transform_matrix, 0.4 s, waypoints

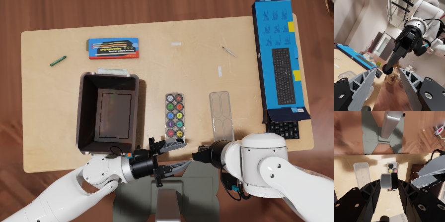R 388 -106 245, 0 23 -97, -5 97 23, 34. L 375 -45 256, 26 -96 7, -82 -18 55, 50. Camera 444 18 875, 9 -1 -100, 0 -100 1
right matrix: -0.999 -0.050 0.005 0.388 -0.048 0.972 0.231 -0.106 -0.016 0.230 -0.973 0.245; gripper: 0.034
left matrix: 0.513 -0.818 0.260 0.375 0.202 -0.179 -0.963 -0.045 0.834 0.547 0.074 0.256; gripper: 0.050

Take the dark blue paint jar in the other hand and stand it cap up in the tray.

right gripper: 0.000
left matrix: 0.515 -0.818 0.255 0.376 0.201 -0.174 -0.964 -0.085 0.833 0.548 0.075 0.243
